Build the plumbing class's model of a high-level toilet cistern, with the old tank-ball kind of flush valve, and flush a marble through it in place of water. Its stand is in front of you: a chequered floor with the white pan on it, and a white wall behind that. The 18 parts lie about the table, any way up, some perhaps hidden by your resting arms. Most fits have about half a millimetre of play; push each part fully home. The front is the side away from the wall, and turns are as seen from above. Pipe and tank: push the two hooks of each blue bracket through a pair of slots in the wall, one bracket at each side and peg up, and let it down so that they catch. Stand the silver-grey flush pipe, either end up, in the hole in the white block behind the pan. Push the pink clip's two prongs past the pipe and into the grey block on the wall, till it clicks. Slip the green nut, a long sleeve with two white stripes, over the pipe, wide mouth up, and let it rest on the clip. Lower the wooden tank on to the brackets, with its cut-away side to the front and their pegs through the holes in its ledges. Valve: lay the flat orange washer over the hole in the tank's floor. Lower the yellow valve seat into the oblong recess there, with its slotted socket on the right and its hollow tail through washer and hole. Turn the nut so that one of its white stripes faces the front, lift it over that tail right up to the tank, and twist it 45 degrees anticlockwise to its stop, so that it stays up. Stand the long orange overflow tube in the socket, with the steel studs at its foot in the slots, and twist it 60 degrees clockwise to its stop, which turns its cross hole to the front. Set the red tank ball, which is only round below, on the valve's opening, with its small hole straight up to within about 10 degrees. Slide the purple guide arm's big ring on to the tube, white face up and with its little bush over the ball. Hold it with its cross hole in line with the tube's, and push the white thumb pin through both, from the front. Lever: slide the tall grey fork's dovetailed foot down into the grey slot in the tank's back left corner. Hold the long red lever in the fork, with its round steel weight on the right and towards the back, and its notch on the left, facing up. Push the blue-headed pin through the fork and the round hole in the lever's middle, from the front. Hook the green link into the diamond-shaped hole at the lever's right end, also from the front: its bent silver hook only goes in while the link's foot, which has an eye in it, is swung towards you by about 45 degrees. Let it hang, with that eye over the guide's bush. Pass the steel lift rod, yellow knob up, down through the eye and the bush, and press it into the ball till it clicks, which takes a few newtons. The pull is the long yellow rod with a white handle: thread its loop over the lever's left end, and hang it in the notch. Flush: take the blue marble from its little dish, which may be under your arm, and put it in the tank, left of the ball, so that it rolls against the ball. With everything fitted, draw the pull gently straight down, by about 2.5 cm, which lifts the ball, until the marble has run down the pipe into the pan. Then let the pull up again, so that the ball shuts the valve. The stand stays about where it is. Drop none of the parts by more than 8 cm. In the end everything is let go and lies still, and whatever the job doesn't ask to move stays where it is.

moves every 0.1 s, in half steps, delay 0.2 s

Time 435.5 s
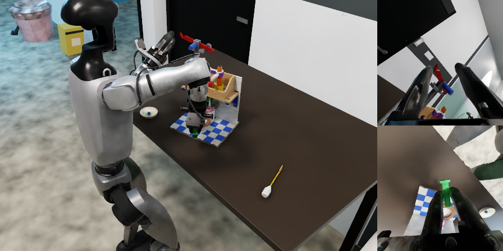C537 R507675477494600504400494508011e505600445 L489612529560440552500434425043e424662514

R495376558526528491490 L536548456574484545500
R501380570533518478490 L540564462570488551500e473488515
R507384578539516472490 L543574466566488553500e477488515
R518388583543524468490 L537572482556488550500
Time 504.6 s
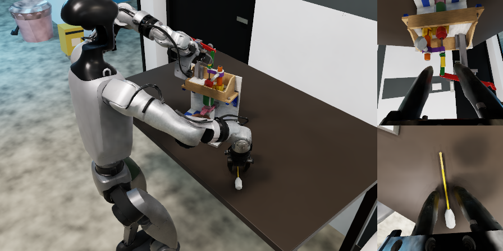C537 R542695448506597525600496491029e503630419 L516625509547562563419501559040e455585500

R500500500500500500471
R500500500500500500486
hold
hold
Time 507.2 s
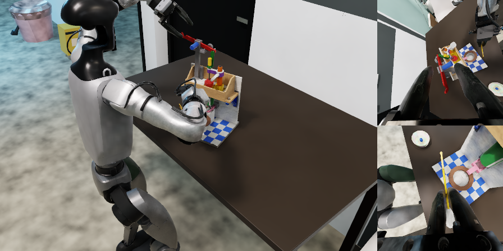C537 R500669488485579560584479549003e503626417 L499604519576561477437559450040e423594530

R416390598578494497498 L437530559432458493500
R430370587582504504498 L446528550446462492500
R441360579585512510498 L458532546454466494500
R469354563585522520498 L473530529468476497500
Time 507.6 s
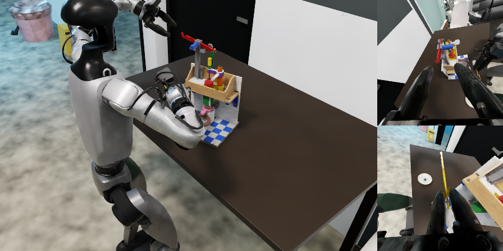C537 R484654507483547586580455540003e502636424 L487609534585547477460530414040e409603532

R486354553583528526498 L481526523478482497500
R516370541576538535498 L494512506490494498500
R534384537570544541498 L502504494
R552428544554552548498 L506498490
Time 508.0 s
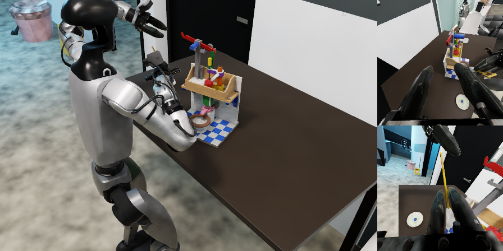C537 R479631519494499600589455505003e496647434 L480615542589542485477513403040e401607530

R560462553542558550498 L505498488
R543516564520550541498 L505498488
R520524541507530520498e458506546 L505498488e502500502
R501514516502510504498e493496516 L504498490e500500500
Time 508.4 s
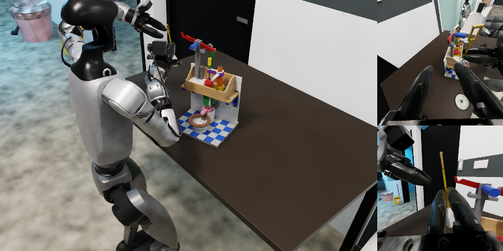C537 R488620529531472591592486464003e486654447 L480615542590542485478512403040e400607530

R490492500e510492506 L504496494e500500500
R487512529502508510498 L502498496
R487514529501508512498e483494531 Le500500500
R485524533496506508498
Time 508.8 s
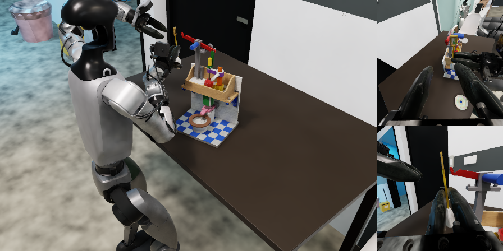C537 R492624533543474586588491453003e482654452 L481615541589542483476512404040e401607530

R485508515e499492514 Le498502500
R479516523498500504498
R492504508
R510498496
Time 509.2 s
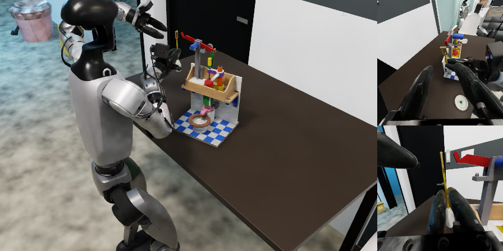C537 R492629537549479585586493449003e481653456 L481615541589542483476512404040e401607530

R506486490506496500498
R494482494506496502498
R484484501506496502498
R486486501506496502498
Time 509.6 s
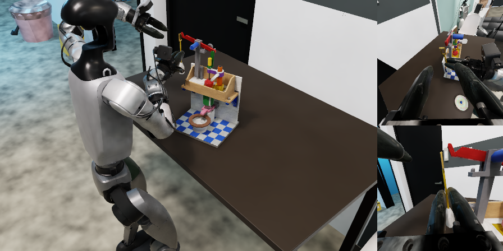C537 R495631536551480584584492447003e482653455 L481615541589541483476513404040e401607530

R486486503506496502498
R484486503506494502498
R488490501
R492490500
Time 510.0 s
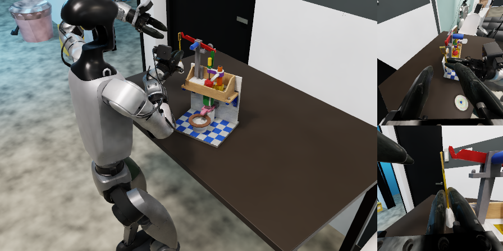C537 R494630537550480584585493448003e482653455 L481615541589542483476512404040e401607530

R494496500
hold
hold
hold
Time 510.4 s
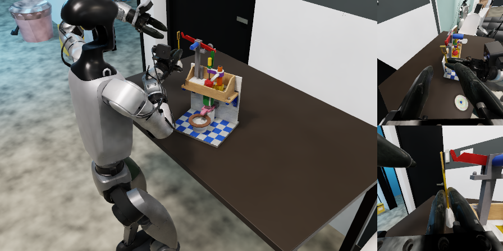C537 R493629537549478584586494449003e481653455 L481615541589542483476512404040e401607530

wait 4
R504496498504502502498
R508494498510502506498
R510492498514502507498
R514492497516504507498
R512494497510504504498
R508498500
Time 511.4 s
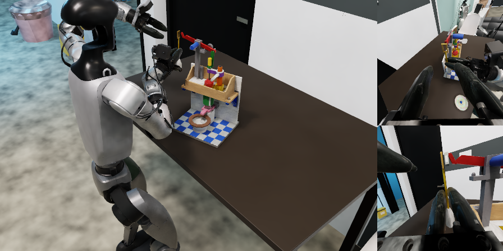C537 R493628536550475583586500448003e480654455 L481615541589542483476512404040e401607530

R506500500
R506500500
R506500500
R504500500
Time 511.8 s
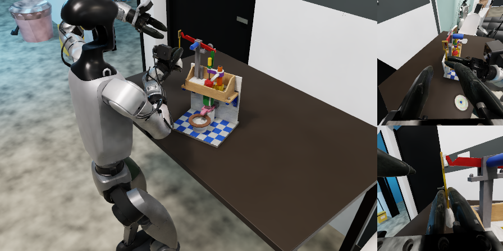C537 R494627536551472582585502448003e480654455 L481615541589542483476512404040e401607530

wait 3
R502500500502500500498
R504498498
R510498496
R512500491
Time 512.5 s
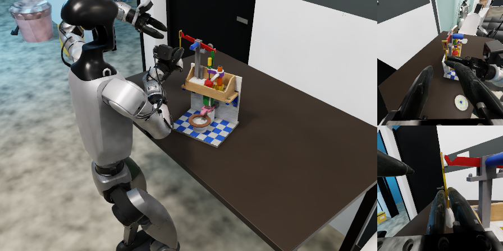C537 R495627536551472581585503447003e480654455 L481615541589542483476512404040e401607530

R514500491
R514502491
R510502494
R506502496
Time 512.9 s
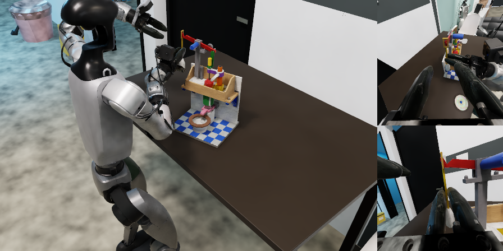C537 R496627535552471581585502447003e481654455 L481615541589542483476512404040e401607530

hold
R502504498
R502504498
R502502498
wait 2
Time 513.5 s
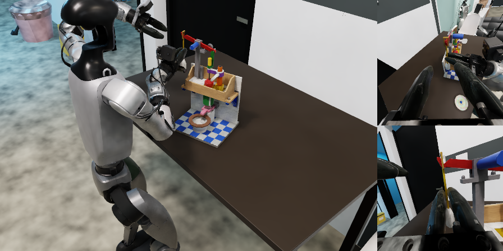C537 R497627535552471581585503447003e481654454 L481615541589542483476512404040e401607530

R502506500
R502512500
R502514500
R500514500
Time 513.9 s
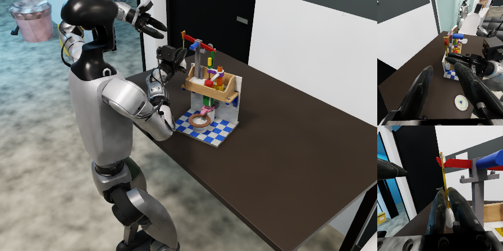C537 R498627534552472581585503447003e481654454 L481615541589542483476512404040e401607530

R498514502
R498514502
R496510502
R496504500
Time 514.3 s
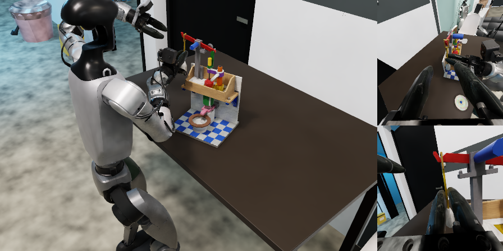C537 R498630534552472581585504447003e481655453 L481615541589542483476512404040e401607530

R496502500
R496502500
R496502500
hold
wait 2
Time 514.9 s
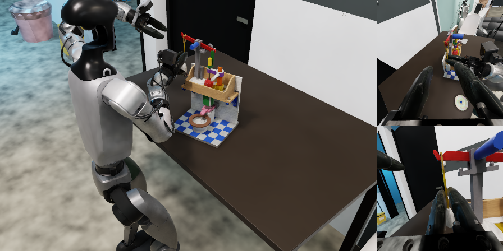C537 R498631534552472581585504447003e481655453 L481615541589542483476512404040e401607530

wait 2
R500500500500500498530
R500500502500500498530
R500500500500500500521
hold
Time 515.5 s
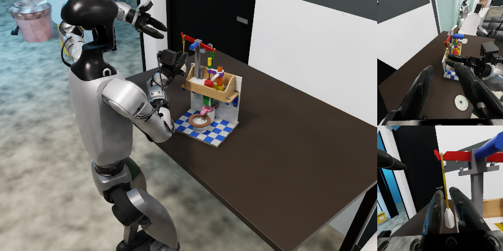C537 R498631534551471581585503447020e481655453 L481615541589542483476512404040e401607530

hold
hold
hold
hold
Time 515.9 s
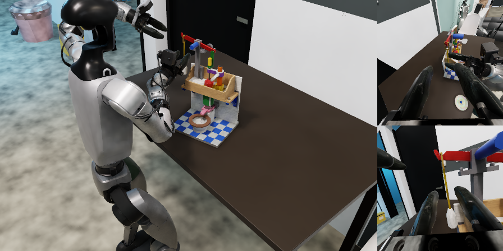C537 R498631534551471581585503447032e481655452 L481615541589542483476512404040e401607530

hold
R496504492
R489508482
R481510473
R479508469
R477508469
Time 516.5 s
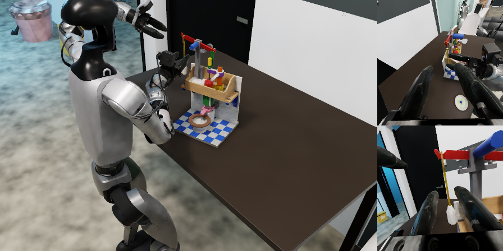C537 R496632533551472581585503448032e480656451 L481615541589542483476512404040e401607530

R477508469
R475496481503498482500
R474482491505496468500
R456466502506492446500
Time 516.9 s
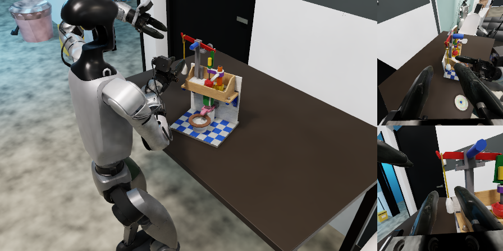C537 R493634527550472582585502448032e480658446 L481615541589542483476512404040e401607530

R438460507505488430500
R416462512506484420500
R404466512508482418500
R392476513510480417500
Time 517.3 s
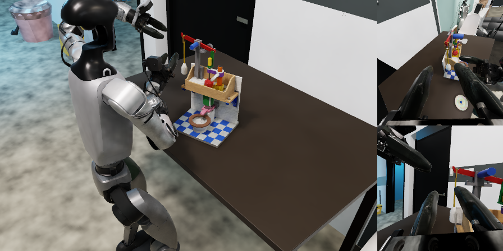C537 R485627528533455583584475453032e484655447 L481615541589542483476512404040e401607530

R388482511510480417500
R384494507510480417500
R382500503512480419500
R384514499514480421500e506474534
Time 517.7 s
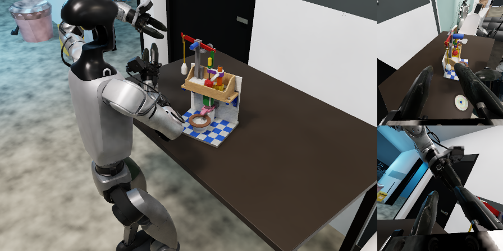C537 R465622530494442581568438461032e489650452 L481615541589542483476512404040e401607530

R386522497516478421500e502472536
R393536491516478421500
R399544488516478421500
R413558486515478423500
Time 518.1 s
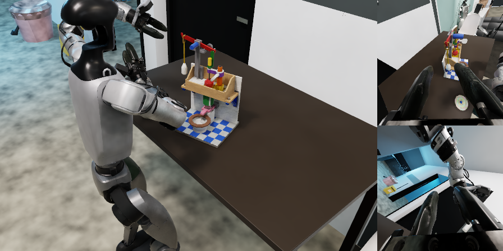C537 R444624530454448572537415462032e491644458 L481615541589542483476512404040e401607530

R423566483515478423500
R443580485513480423500
R455586484513480425500
R479594489511482425500
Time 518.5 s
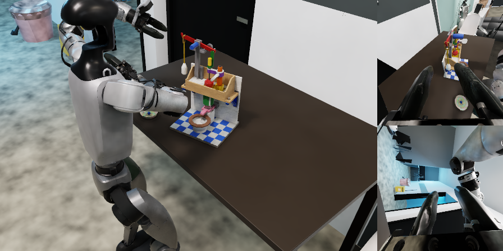C537 R427634526423472557500410457032e491637465 L481615541589542483476512404040e401607530

R494598490511484425500
R518602495511486423500
R536606498510488419500
R560604503506490418500
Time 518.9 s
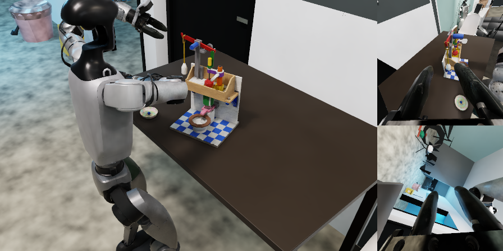C537 R422651522411509544467421448032e491629469 L481615541589542483476512404040e401607530

R582600508506494418500
R609588513506498418500
R629580518506500418500
R647562523506504418500
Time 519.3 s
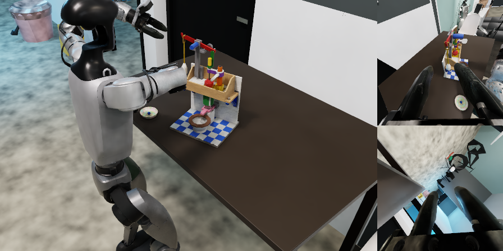C537 R429667520419545537442444442032e490622472 L481615541589542483476512404040e401607530

R655548525506508420500
R645528524505510434500
R629514520505510444500
R581516524504508466500
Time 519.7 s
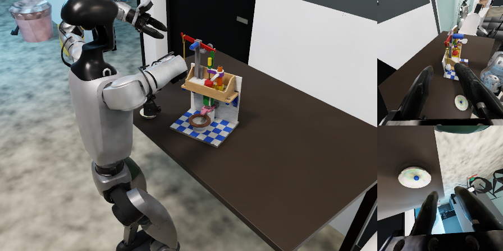C537 R453680521453580537423483439032e490613473 L481615541589542483476512404040e401607530

R539522528505508484500
R519514529506506494500
R517500523506506496500
R517492519506506498500
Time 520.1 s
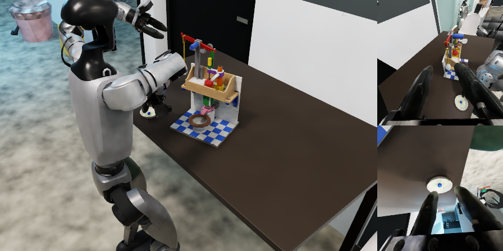C537 R463685522469587537420498440032e489613474 L481615541589542483476512404040e401607530

R515492515504504498500
R515492515504504498500
R515492515504504498500
R513494511
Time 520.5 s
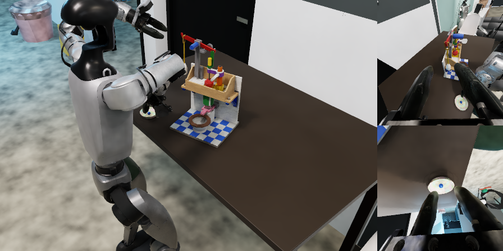C537 R464685523470587538420498440032e488614475 L481615541589542483476512404040e401607530

R508494508
R504496504
R502496502
hold
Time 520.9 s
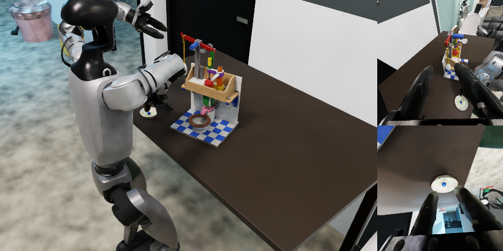C537 R465685524471587539419500441032e488614475 L481615541589542483476512404040e401607530

hold
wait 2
R498504504500502500492
R496510508500502502492
R496514510500502502495
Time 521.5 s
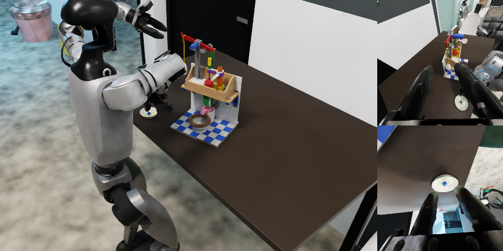C537 R465685525471587540419500441031e488614475 L481615541589542483476512404040e401607530

R494516508
R496516508
R496516508
R496516508
